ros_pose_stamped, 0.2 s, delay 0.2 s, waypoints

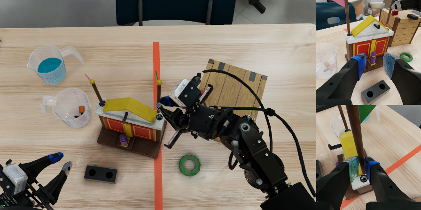R 317 -4 201, 52 75 -42, 82 -57 0, 7. L 194 194 183, 73 -67 -9, -67 -74 9, 24. Camera 1 2 865, 43 0 -90, 0 -100 0
right_pose: {position: {x: 0.3166, y: -0.0042, z: 0.2014}, orientation: {x: -0.746, y: -0.389, z: -0.479, w: 0.250}}
right_gripper: {position: 0.0067}
left_pose: {position: {x: 0.1940, y: 0.1945, z: 0.1834}, orientation: {x: 0.698, y: -0.236, z: 0.618, w: 0.273}}
left_gripper: {position: 0.0236}

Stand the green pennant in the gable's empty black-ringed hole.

right_pose: {position: {x: 0.3147, y: -0.0032, z: 0.1965}, orientation: {x: -0.747, y: -0.387, z: -0.479, w: 0.248}}
right_gripper: {position: 0.0000}
left_pose: {position: {x: 0.1944, y: 0.1944, z: 0.1833}, orientation: {x: 0.698, y: -0.235, z: 0.618, w: 0.273}}
left_gripper: {position: 0.0246}
